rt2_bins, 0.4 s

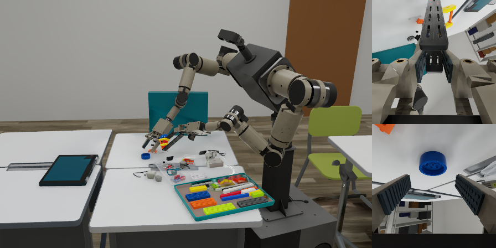R 586 -112 47, 69 30 -66, -40 92 0, 65. L 464 42 191, 41 -85 -34, 86 23 46, 23. Camera 993 1618 833, -32 -88 -34, -94 34 0

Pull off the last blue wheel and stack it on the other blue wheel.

0 124 126 133 128 128 128 31 128 128 128 129 128 128 255
